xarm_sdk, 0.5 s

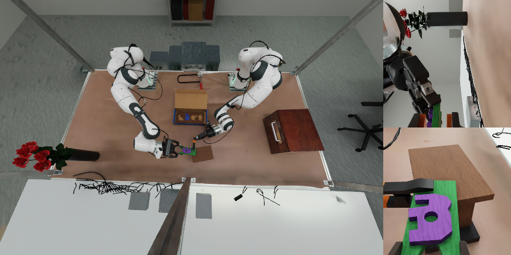R 751 -60 146, 6 83 -55, 100 -7 0, 58. L 655 47 133, 39 -92 0, 0 0 -100, 33. Camera 854 35 1063, -31 -2 -95, -2 100 -1
right.set_servo_cartesian([750.9, -60.1, 145.8, -179.8, -56.8, 85.8])
right.set_gripper_position(559)
left.set_servo_cartesian([654.5, 47.1, 132.7, -90.0, 0.1, -156.8])
left.set_gripper_position(317)

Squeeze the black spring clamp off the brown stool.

right.set_servo_cartesian([752.1, -59.1, 146.6, -179.7, -57.3, 85.2])
right.set_gripper_position(170)
left.set_servo_cartesian([654.4, 47.3, 132.0, -90.0, 0.1, -156.8])
left.set_gripper_position(0)
